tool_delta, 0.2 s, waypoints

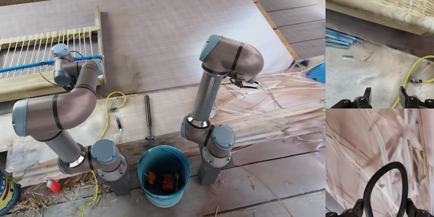R 508 1228 1015, 50 86 -6, 20 -5 98, 71. L -474 1113 858, 0 100 0, 88 0 48, 49. Camera 1363, 0 83 55, 100 0 0

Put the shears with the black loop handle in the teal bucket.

R549497467495505500460 L500500500500500500501
